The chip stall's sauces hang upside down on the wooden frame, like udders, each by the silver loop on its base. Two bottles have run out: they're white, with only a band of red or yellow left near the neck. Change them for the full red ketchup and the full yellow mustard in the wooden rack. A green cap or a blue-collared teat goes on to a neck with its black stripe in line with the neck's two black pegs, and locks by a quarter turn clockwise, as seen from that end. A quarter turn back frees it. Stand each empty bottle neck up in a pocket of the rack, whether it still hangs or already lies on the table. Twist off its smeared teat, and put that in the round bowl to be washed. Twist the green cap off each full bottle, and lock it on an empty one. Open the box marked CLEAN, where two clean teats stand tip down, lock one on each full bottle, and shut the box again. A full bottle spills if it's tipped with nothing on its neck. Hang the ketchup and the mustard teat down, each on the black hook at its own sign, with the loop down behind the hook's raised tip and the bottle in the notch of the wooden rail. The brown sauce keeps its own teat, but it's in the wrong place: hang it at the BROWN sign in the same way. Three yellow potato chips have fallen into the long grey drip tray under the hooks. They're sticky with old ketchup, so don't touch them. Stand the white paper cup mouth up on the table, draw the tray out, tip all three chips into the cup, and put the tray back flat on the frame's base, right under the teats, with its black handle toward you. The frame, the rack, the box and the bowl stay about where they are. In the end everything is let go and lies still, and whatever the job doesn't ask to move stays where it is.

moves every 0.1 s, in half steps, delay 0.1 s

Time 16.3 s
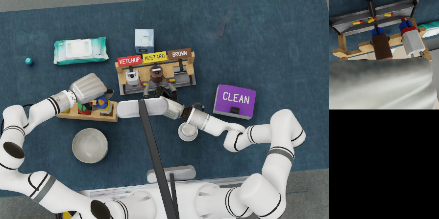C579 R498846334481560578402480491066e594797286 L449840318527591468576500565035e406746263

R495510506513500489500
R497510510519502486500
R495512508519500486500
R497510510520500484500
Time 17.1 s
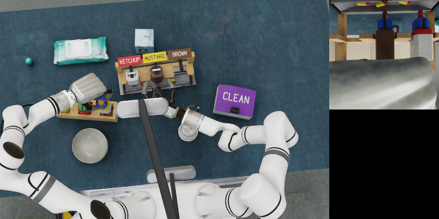C579 R497849337491542590401500490066e590801286 L449840318527591468576500565035e406746262

hold
hold
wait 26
R498512522 L500528500
R496522546 L500556502500496500490
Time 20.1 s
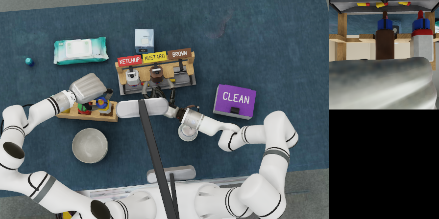C579 R497850339491543590401500490066e589801286 L448842318527591469576500565035e406748263

R494516544 L502554496
R493510528 L502534498
R495506514 L502524502
R497504508 L504524500
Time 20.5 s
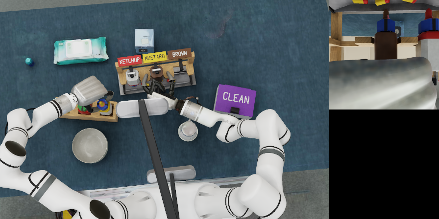C579 R496853346491542590401501490066e584802287 L448850318527591468575500566035e405755264

R498500502500500502460 L502544498
R498500500500500502460 L502562498
R498500500500500502461 L504550496
R498500500500500500461 L506530499
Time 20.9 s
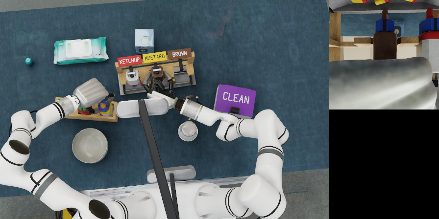C579 R496854346491542590401500490044e583802287 L448860318527591468575500566035e405762265

R498500498500500500461 L504512498
L502506496
R498490498 L498506498
R498482498 L498504498
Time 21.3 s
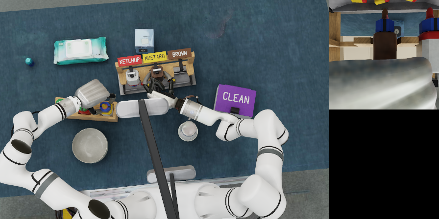C579 R496854346491542590401501489044e584802288 L449861318528591469575499566035e405764266

R500480502 L498504498
R502484504 L498504498
R503488490 L498506498
R502490480 L498506498
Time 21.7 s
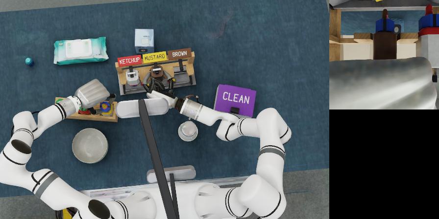C579 R496851345491542590401501489044e586801288 L449861318528591469575499566035e405764266

R505496466 L498504498
R508498459 L498504498
R508500453 L498504498
R508498453 L498504498
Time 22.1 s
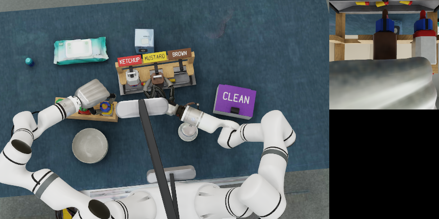C579 R497851337491542590401501489044e590801286 L449861318528591469575499566035e405764266

R534498461 L498504498
R559500471496498502490 L498504498
R551498487 L498504498
R546494500 L498504498
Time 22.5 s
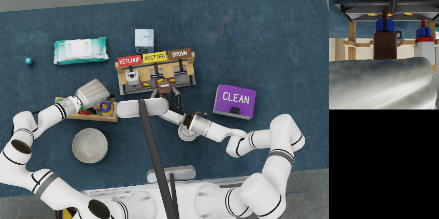C579 R505851331490544589401501488044e596800283 L449861318528591469575499566035e405764266

R546494504 L498504498
R549496508500500500490 L498504498
R539496508 L498504500
R526496506 L498504498
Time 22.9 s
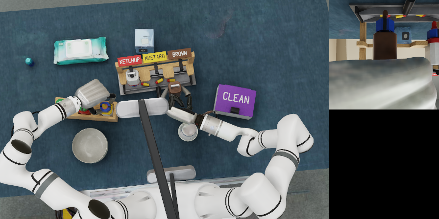C579 R514851332489545589401501488044e600797282 L449861318528591469575499566035e405764266

R517496510 L498504498
R515496511500498502490 L498504498
R515494513 L498504498
R511494513 L498504498
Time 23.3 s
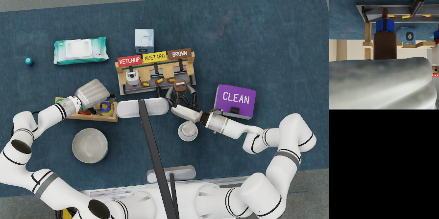C579 R517852334489545588401501487044e601795283 L449861318528591469575499566035e405764266

R509494511 L498504498
R509494511 L498504498
R509494509 L498504498
R507494507 L498504498
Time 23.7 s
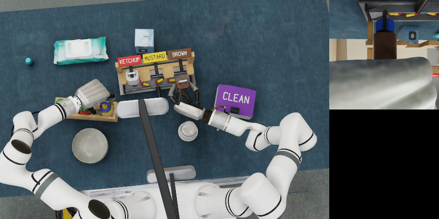C579 R519852336488545588401501487044e601794283 L449861318528591469575499566035e405764266

R502494504 L498504498
R500494502 L498504498
R498494502 L498504498
R498494500 L498504498
R498494500 L498504498
R500496502 L498504498
R500496502 L498504498
R498494500 L498504498
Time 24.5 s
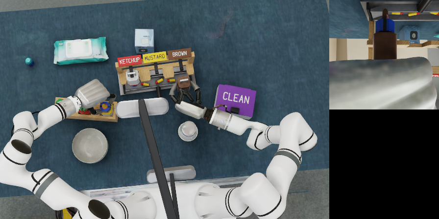C579 R520852337489545589401501487044e601794283 L449861318528591469575499566035e405764266

R496494500 L498504498
R498494500 L498504498
R498496500 L498504498
R498496500 L498504498
R498494500 L498504498
R500494500 L498504498
R500496502 L498504498
R500496502 L498504498
R498496500 L498504498
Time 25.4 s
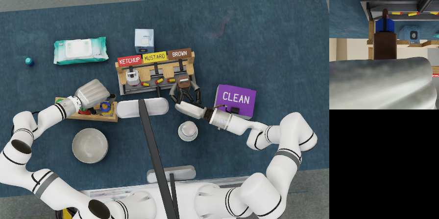C579 R520852336489545589401501487044e601794283 L449861318528591469575499566035e405764266

R498494500 L498504498
R498494500 L498504498
R498494500 L498504498
R498494500 L498504498
R498494500 L498504498
R500496500 L498504498
L498504498
L498504498
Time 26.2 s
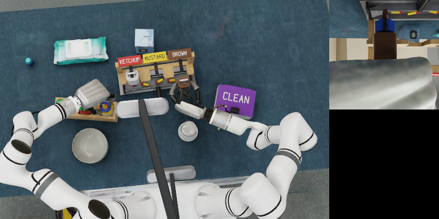C579 R519851336488545589401500487044e601794283 L449861318528591469575499566035e404764265

L498504498
L498504498
L498504498
L498504498
L498504498
R496502518 L498504498500484502490
R495502536500500496490 L498502498500468502490
R492498545 L498500500498458500490
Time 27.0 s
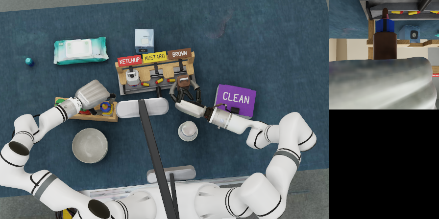C579 R519851339489545589401501487044e599794284 L449861318530591473568499573035e402763262

R492500545 L498500500498458498490
R494500546 L498500500496458498490
R492498543 L498500500496458496490
R496510526 L498500498496458496490
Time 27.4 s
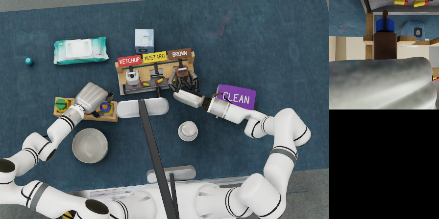C579 R518852348489545589401502487044e596794287 L449861318535592482546499589035e396765252

R497520508 L500500500497458494490
R498518500 L500500500497456492490
R498506498 L500500500497456494490
R500504498 L500500502498456496490
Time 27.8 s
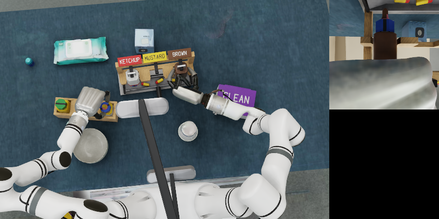C579 R518854350489544589401501487044e593796287 L449861317540591492520500598035e396770249

R500504498 L500500502500456498490
R502504500 L500500502500458498490
R502504500 L500500502500458498490
R500504500 L500500502500458498490
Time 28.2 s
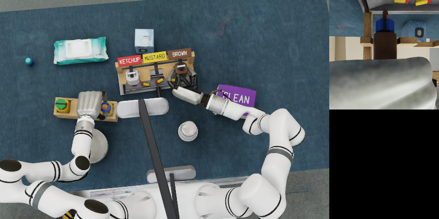C579 R517854350489544589401501487044e593796287 L449861318541591504491500600035e400778255

R500504500 L500500500500458498490
R502504500 L500498500500458500490
R502504500 L502498500500458500490
R500504500 L502500500500458500490
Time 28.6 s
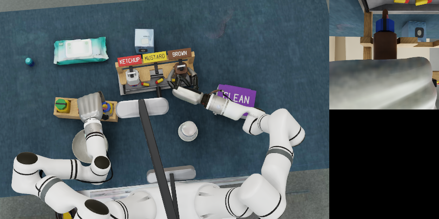C579 R517854350489544589401501487044e593796287 L449861318539591516462500593035e408791261

R500504500 L500500500500458500490
R502504500 L500498500500460498490
R502504500 L502498498500460500490
R500504500 L500490498500476500490
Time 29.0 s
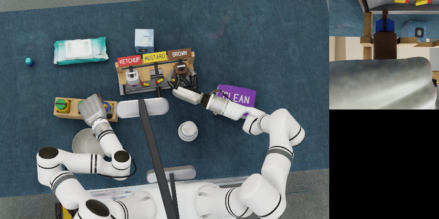C579 R517854350489544589401501487044e593796287 L449861318533591527438500578035e419801265

R500504500 L502482498500492500490
R502504500 L496462500
R502504500 L496448502
R500504500 L490462517506512499490
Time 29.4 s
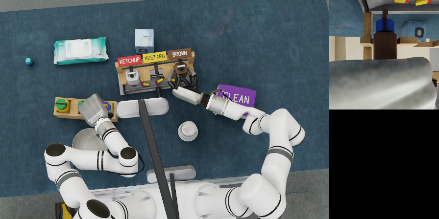C579 R517854350489544589401501487044e593796287 L450854317532591527436500576035e420801266

R500504500 L485482531509528495490
R502504500 L472496518510534497490
R502504500 L466498499510534497490e408444427
R500504500 L463502470506534501490e414436412
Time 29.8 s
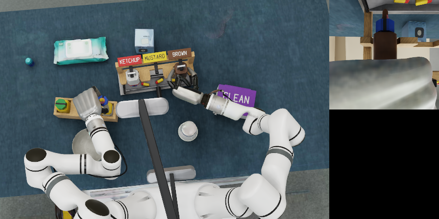C579 R517854350489544589401501487044e593796287 L446852321541588525455496589035e407791258

R500504500 L458502456506534501490
R502504500 L459506442502532502490
R502504500 L458508434499530506490
R500504500 L469506447500524504490
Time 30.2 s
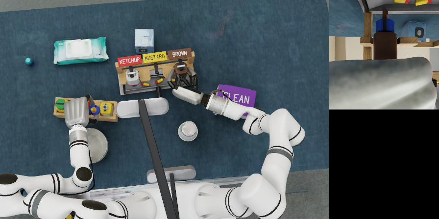C579 R517854350489544589401501487044e593796287 L439853310546587516477494597035e394777241

R500504500 L469510447499522506490
R502504500 L471514441497524506490
R502504500 L470518435495524506490
R500504500 L470520437497524506490
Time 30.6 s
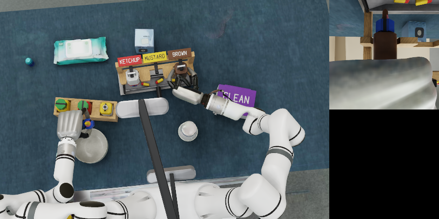C579 R517854350489544589401501487044e593796287 L434856298546589507493495600035e391767230

R500504500 L472524437495526508490
R502504500 L477522444495524508490
R502504500 L482526454497522506490
R500504500 L486532459495522506490
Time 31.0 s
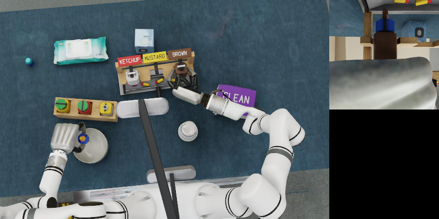C579 R517854350489544589401501487044e593796287 L429861287543590497510498600035e391762225

R500504500 L494520475498514504490
R502504500 L500522496
R502504500 L502530504
R500504500 L502532502
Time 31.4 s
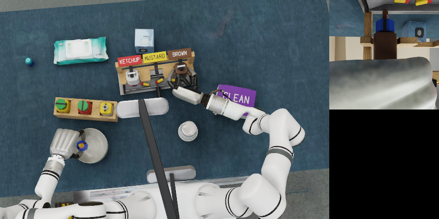C579 R517854350489544589401501487044e593796287 L428868283541591493516501599035e391765225

R500504500 L504522504
R502504500 L502518504
R502504500 L502510504
R500504500 L502508504
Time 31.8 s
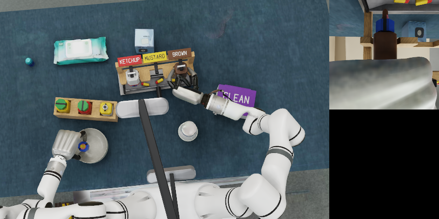C579 R517854350489544589401501487044e593796287 L428872283541591493516501599035e391770225

R500504500 L502508504
R502504500 L502510504
R502504500 L500510504
R500504500 L500510504
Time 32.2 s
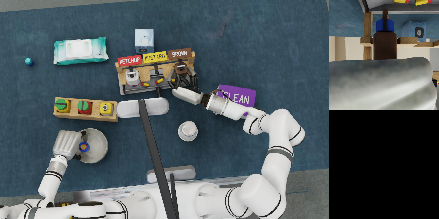C579 R517854350489544589401501487044e593796287 L428874283541591493516501599035e391772225

R500504500 L502506504
R502504500 L502500504
R502504500 L502496504
R500504500 L500496504
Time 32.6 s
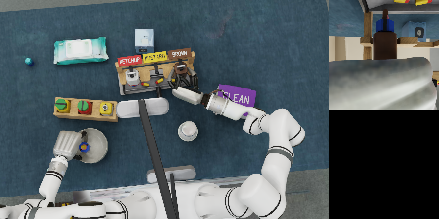C579 R517854350489544589401501487044e593796287 L428876283541591493516501599035e391773225

R500504500 L500496504
R502504500 L500498504
R502504500 L499498506
R500504500 L499496506
R500504500 L502496504
R500504500 L502496504
R502504500 L500496504
R502504500 L500496504
R500504500 L500496504
R500504500 L500496504
R502504500500500500525 L499496506502498500517
R502504498500500500525 L499498506502498500517
R503498486498500500521 L500486504500498498516
R504492476498500500506 L500472502500500498506
R507484463 L498448504
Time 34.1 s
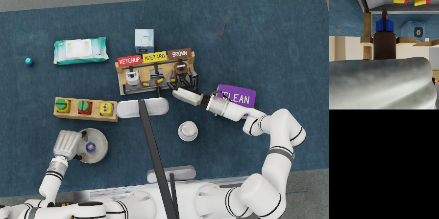C579 R518852347488544589401501486058e595795286 L428873283542591493515500599041e391770225

R510478451 L498432504
R509486467 L496454504
R514496481486508499496 L482476526502500500516
R516496479474512496500 L469478549502500498516
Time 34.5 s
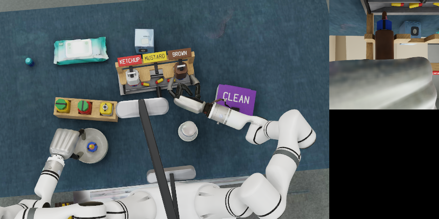C579 R519849340490547588401501488058e601791285 L427864285543590493515501599048e391762226

R514496481476510498500 L470480547502502502509
R522498484480510498500 L474480548
R530502481476512498500 L471478556
R530500481476510498500 L469476559504500500500
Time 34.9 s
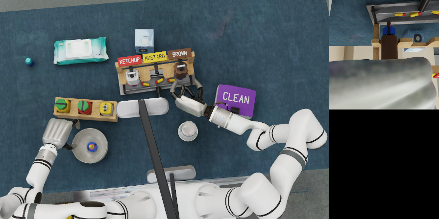C579 R523848336497561579400500496058e607784284 L421860295542590493516501599053e392757232

R534502479476510498500 L471476558
R542504476474512498500 L472474560502498500500
R540504478476512496500 L475474558
R546506476476512496500 L475476558500496500500
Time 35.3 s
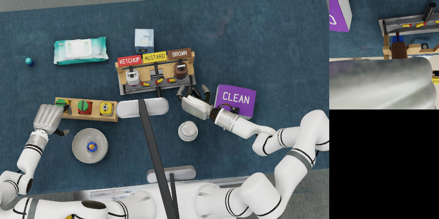C579 R530848332503573568400501504058e611776281 L415855306543590495514499599053e393754237

R553508473474512498500 L472476562
R548508476478510498500 L477478554502496502500
R553510475476510496500 L482486547502496504500
R563514470470514495500 L480492548500494502500
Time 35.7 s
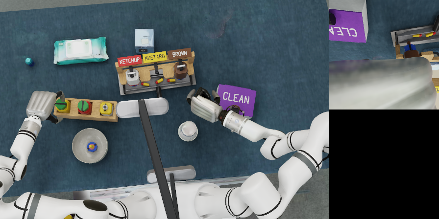C579 R539849327508584554401503511058e615767278 L410852316542591495511500599053e394752242

R548510480478510496500 L486494539
R548512480478510496500 L499498516
R559514473470512497500 L504500504
R544510480480508496500 L504498502
